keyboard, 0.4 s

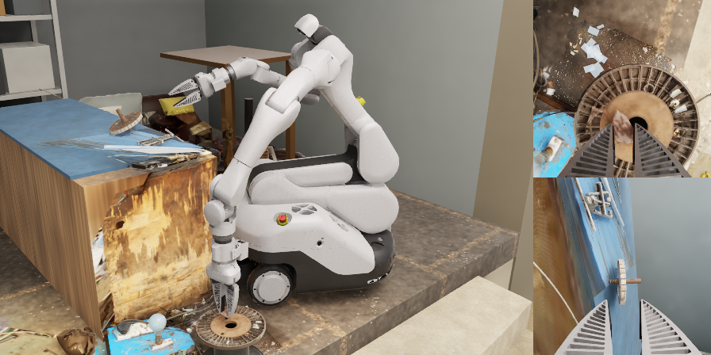R -371 451 2160, -86 34 -38, -31 -94 -13, 42. L -122 941 1406, 1 100 1, 81 0 -58, 26. Base. Camera 1133, 0 34 94, 100 0 0

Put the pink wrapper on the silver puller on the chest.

L> a7 r59 s2 j1 x10
